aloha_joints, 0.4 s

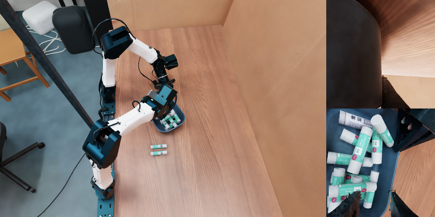R joints 45 105 80 -33 -12 -85, 302 101 137, 22 51 -83, 67 54 51, 29. L joints 14 105 55 -31 49 -111, 342 208 58, 28 -70 -66, 87 47 -13, 4. Camera 242 -423 1034, 5 50 -87, 99 -10 -1
[0.245, 1.840, 0.954, -0.547, 0.847, -1.934, 0.04, 0.792, 1.829, 1.392, -0.570, -0.207, -1.483, 0.34]

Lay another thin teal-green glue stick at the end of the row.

[0.239, 1.848, 0.949, -0.543, 0.835, -1.931, 0.00, 0.741, 2.112, 1.682, -0.678, -0.663, -2.016, 0.35]
